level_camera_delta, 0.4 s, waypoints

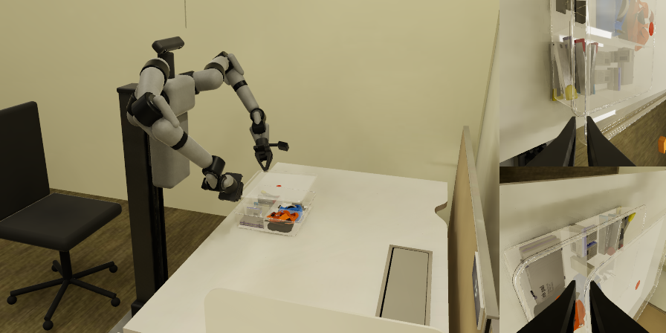R -40 731 1691, 32 69 65, 25 -72 64, 12. L 65 731 1975, 9 66 -74, -24 -71 -66, 9. Camera 850, 0 34 94, 100 0 0

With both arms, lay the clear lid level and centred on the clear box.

R494503484500501500488 L497501480501501501495
